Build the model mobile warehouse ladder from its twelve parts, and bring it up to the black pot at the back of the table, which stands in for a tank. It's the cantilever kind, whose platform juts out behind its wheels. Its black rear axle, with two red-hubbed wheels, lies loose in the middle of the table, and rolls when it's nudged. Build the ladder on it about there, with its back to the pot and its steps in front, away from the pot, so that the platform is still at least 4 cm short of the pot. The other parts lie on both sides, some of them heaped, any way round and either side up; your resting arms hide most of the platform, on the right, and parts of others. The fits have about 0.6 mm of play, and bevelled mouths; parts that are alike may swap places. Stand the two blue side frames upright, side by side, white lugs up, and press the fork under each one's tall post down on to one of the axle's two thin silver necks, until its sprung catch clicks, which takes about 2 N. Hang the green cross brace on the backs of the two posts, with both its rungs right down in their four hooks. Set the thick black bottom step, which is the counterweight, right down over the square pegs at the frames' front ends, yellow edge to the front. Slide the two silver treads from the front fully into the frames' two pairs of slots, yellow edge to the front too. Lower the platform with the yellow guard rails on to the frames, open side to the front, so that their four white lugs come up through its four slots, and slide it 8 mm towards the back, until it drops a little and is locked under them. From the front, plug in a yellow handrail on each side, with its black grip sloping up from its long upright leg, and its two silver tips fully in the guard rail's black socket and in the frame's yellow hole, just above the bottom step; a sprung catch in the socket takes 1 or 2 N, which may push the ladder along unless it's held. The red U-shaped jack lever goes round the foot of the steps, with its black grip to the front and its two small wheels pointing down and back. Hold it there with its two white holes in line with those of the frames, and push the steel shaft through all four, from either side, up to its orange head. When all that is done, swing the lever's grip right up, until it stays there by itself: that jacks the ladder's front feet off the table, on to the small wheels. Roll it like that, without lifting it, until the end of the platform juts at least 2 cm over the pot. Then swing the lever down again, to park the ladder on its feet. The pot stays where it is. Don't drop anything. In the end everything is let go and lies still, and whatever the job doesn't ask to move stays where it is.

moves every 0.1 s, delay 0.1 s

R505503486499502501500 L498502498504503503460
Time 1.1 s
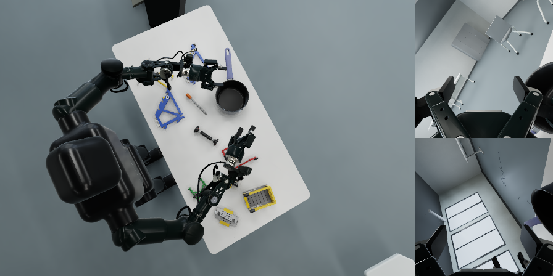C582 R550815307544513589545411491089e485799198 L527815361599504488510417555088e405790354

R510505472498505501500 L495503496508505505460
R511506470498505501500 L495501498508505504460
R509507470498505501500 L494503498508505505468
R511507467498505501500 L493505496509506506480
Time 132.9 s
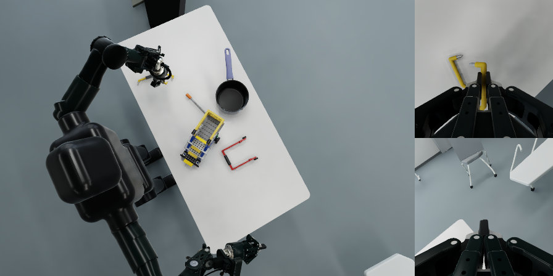C582 R564817178590542508510460591000e472741153 L446862372499600500554500584008e416744358

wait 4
L500494490495496498493
L500487480489492496493
L503481473486491493493
L507479471486491492493
L506486480491494495493
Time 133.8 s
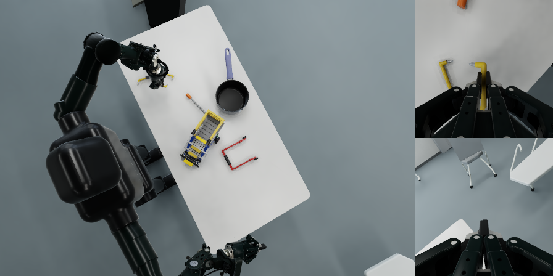C582 R564817178590542508510460591000e472741153 L446857365505599489547508588008e411740360

R494504508504499503529 L508486481492495494493
R489508516509498506529 L512482474489494492493
R491506516509498505522 L512482477490495493493
R491503519508498505506 L512481479490496493493
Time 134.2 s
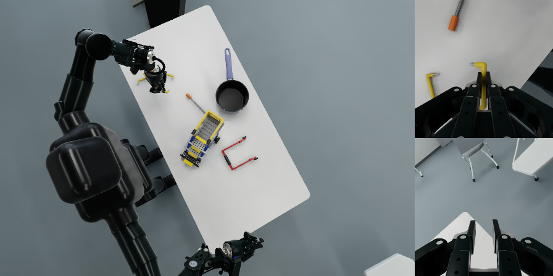C582 R562819181588546512511455589023e471742152 L450851356515596475540517590008e405737362

R489503525510496506500 L515477476489496492493
R489502526510496506500 L515477477490496492493
R489500526509496506500 L515476478491497491493
R488498530510495506500 L515475478490497491493e481500506
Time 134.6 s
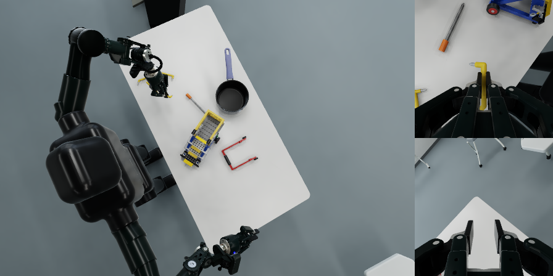C582 R557821190583551522512445583029e470742151 L455843346526589463537526589008e399735363

R488497531511495505500 L517473478490497491493e481502506
R489496531510495504500 L515473479490497491493
R488495531509494505500 L515472480491498491493
R488494533510493505500 L515471481491498490493
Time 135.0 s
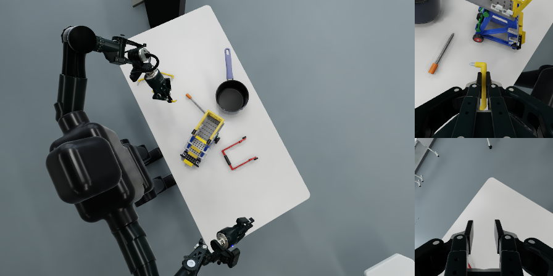C582 R551821204575554537511434574029e469742150 L462831337540578452538534586008e392735365

R493494521507496502500 L511480487494499493493
R492495521506496502500 L510480488495499494493
R489493529508495504500 L514473484493498492493
R486492534509493505500 L516468483492498490493
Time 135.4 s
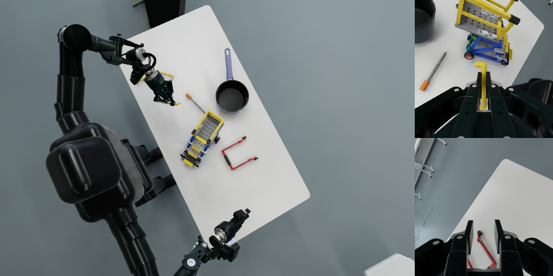C582 R548819212571554546510428568029e469742150 L466823331547570447540537584008e389735366

R491494523506495502500 L510479489495499493493e489505503
R491493522506496502500 L510478490495499493493e489506503
R488493528508494504500 L512473487493498492493
R485491534509493504500 L514469485492498490493
